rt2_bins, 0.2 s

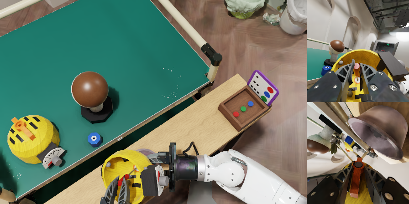R 353 8 52, 57 82 -4, -67 44 -60, 30. L 325 84 136, 71 -70 10, -69 -66 30, 14. Camera 141 101 964, 36 -23 -90, -54 -84 0

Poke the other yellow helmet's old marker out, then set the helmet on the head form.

0 128 128 128 128 128 128 255 128 129 128 128 128 128 255
